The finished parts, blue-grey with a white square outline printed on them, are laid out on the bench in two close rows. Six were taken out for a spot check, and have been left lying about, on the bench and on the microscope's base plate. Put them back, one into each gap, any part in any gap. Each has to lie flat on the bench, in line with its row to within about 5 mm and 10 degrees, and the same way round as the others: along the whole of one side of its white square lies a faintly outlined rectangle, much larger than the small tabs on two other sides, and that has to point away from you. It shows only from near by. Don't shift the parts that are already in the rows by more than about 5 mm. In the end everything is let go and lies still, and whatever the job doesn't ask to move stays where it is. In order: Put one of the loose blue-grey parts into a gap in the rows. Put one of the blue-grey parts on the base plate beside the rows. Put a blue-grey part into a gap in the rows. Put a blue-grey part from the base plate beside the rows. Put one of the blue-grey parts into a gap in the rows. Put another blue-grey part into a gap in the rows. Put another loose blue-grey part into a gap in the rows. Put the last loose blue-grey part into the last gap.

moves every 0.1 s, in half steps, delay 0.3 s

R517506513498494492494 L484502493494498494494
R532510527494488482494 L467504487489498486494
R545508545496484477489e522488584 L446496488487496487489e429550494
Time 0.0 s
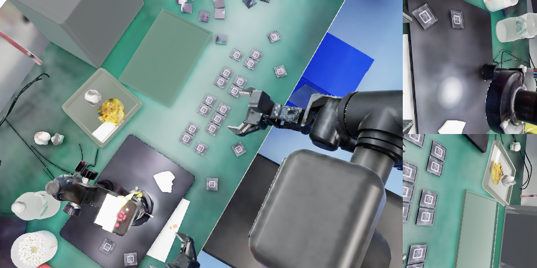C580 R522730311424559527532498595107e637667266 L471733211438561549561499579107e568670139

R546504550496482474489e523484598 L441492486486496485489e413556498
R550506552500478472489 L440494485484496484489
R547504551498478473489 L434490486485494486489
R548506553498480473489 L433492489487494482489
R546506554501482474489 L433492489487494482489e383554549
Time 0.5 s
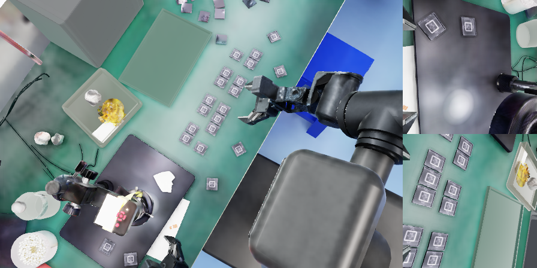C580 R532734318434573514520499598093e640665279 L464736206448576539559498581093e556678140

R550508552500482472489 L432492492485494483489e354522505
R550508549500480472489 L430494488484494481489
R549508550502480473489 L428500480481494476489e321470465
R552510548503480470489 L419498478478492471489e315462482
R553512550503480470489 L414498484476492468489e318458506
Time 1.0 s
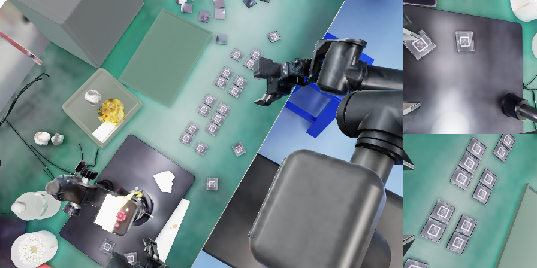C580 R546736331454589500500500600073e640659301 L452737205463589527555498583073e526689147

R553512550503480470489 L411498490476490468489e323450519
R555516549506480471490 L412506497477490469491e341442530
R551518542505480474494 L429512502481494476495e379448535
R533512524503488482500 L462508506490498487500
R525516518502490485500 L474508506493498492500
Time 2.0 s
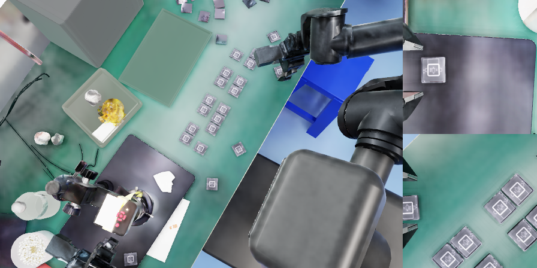C580 R567744349493600498473500596053e633644327 L430743206495600504548499588053e480675154

R507512508502496496500 L490506503498500497500
R505510509 L493506504e478476499
R504510507501498497500 L493506504498498497500e475472494
R504510507501496495500 L491504496
R503508505 L493504500
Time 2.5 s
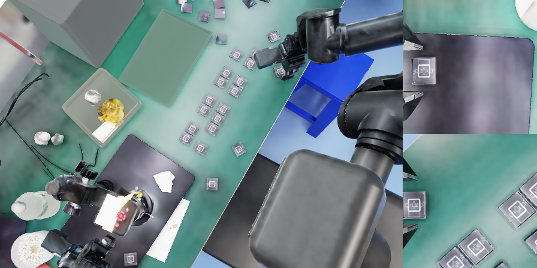C580 R570747351498600499470500595053e630643331 L428745207499600502548499588053e474671156

R500504504 L496502500
Le493492500
Le493490497
hold
hold
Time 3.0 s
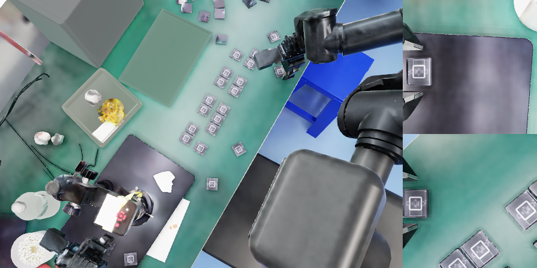C580 R571749352501600500468501595053e629643332 L427746206500600500547500588053e471668156

hold
hold
hold
hold
hold
R499506498 L501506502
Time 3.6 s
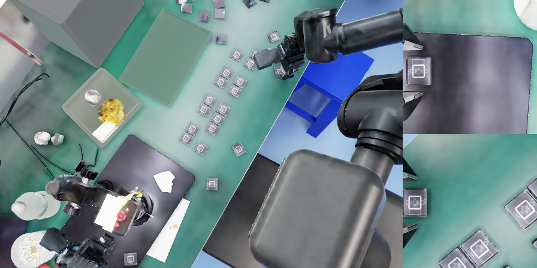C580 R570749352500600500468500595053e629643332 L427745206499600500547500588053e471667155

R497512499 L501510502
R497512499 L503512501
R498512501 L503514501e493490500
R500512500 L502516499e490486499
R500508500 L499510494
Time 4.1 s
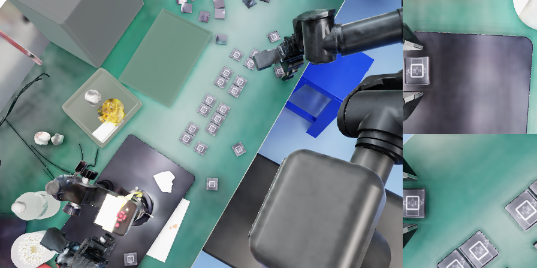C580 R570750352500600500468500595053e628644332 L427746207499600500548500588053e471667155

R499506498 L498506497
R497508499 L500508496
R500504500 L501506497
L501504497
Le494494501
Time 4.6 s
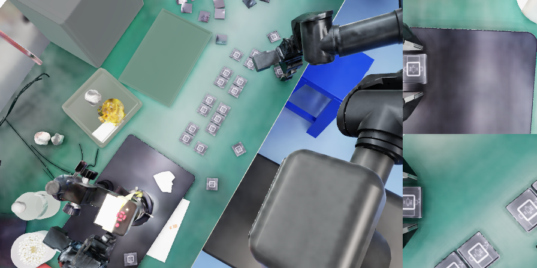C580 R570752352500600500468500595053e627645332 L427749207499600500548500588053e470665155

hold
hold
hold
hold
hold
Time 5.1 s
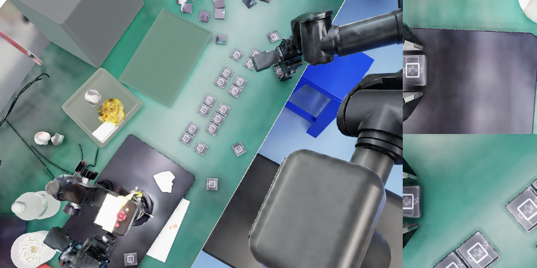C580 R570753352500600500468500595053e627645333 L427749206500600500547500588053e469665155

hold
R499500498500502500494 L500500500499500498494
R499500498500502500494 L500500500499500498494
R500500500500500500489 L501500502500500500489
R500502500500500500489 L501500502500500500489
R500502500500502500489 L500500500500500500489
R500500500500502500489 L500500500500500500489
R500500500500500500489 L500500500500500500489
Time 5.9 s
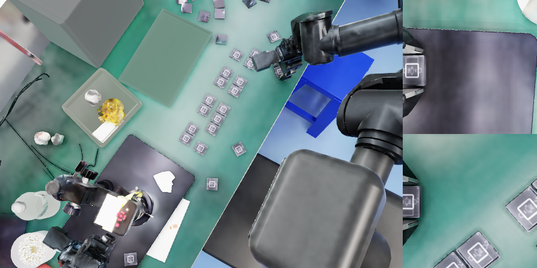C580 R570753352500600500468500595041e627645333 L427749207500600500547500588041e469665155

R500500500500500500494 L500500500500500500494
R500500500500500500494 L500500500500500500494
R500486500500492500494 L500486500500502500494
R500472500500482500504 L500472500500504500504
R487462498500472500500 L510460494
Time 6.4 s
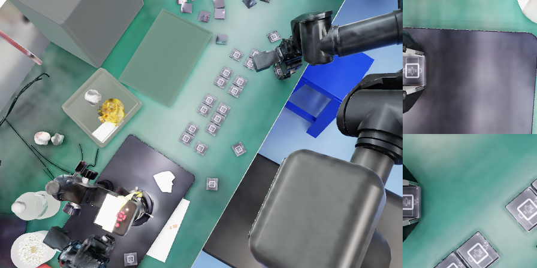C580 R570753352500600500469500595038e627645333 L427749207500600500547500588038e469664155

R477460497499466498500 L522456489501504502500
R477472497499474498500 L542468480
R482486497502484499500 L557476475500504500500e520478437
R488494495500490500500 L546488480e515480454
R489496497500492500500 L548496476
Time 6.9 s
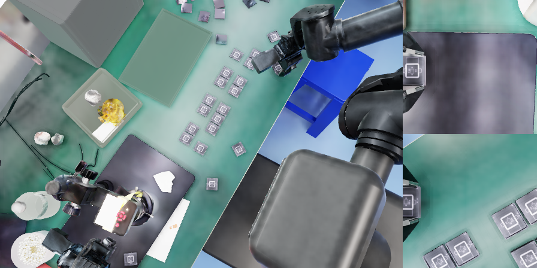C580 R565744353500600500450500586038e626638336 L432740205500600500550500587038e471662148

R489496497499492498500 L562500475
R485494498500490500500 L569502471499504498500
R483492499500490500500 L570502472
R485494498500490500500 L571500474500504500500
R483494499500490500500 L571500474
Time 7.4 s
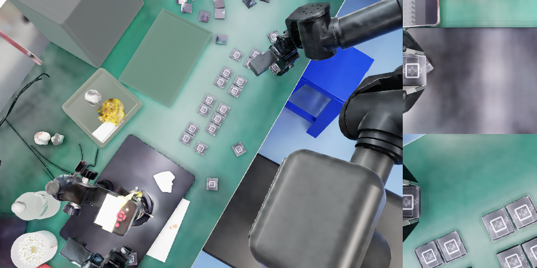C580 R562743352500600500443500582038e624636339 L446739199500600500552500586038e477657135

R485496498500490500500 L572500476
R483498499498490501500 L574500479500504500500
R483500499498490501500 L572502480
R484500500500492500500 L573500489
R484500500500492500500 L575500497499504498500
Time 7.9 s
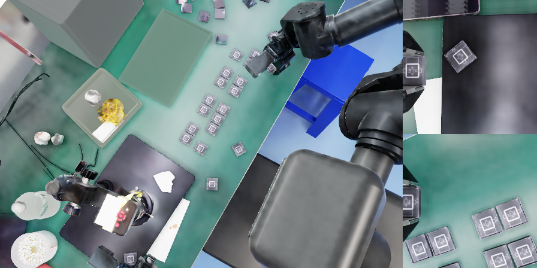C580 R559742352500600500437500578038e621634341 L462739194500600500553500585038e482652126

R484498500500490500500 L577500501
R484500500502490499500 L574502512
R484500500502490499500 L572500523499504498500
R483500503500490500500 L571500532e523544507
R484500500500492500500 L561500543502504499500e525556515
